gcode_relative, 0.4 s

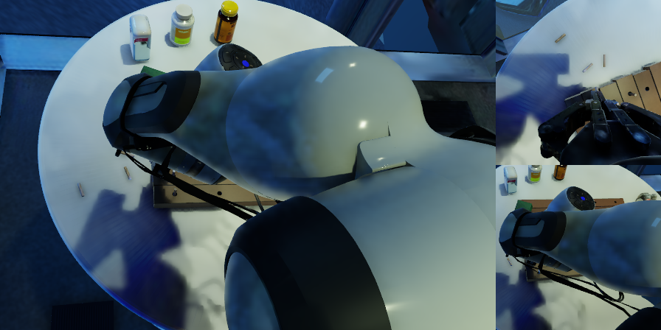R 534 171 90, 11 26 -96, 95 -31 2, 5. Camera 105 192 850, 48 -22 -85, -6 -98 21

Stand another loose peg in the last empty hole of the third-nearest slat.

G91 G1 X16.4 Y-31.2 Z4.1 A-15.6 B5.0 C1.9 S0.0
